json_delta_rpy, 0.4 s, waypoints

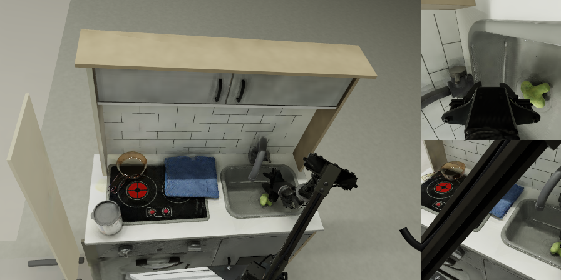R 352 -136 5, 79 18 -58, -60 3 -80, 30. Camera -198 252 887, 61 -20 -76, -12 -98 15

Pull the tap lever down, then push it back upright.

{"arm": {"position": {"x": 20.2, "y": 1.5, "z": 3.8}, "rotation": {"roll": -0.8, "pitch": -1.0, "yaw": 0.8}}}
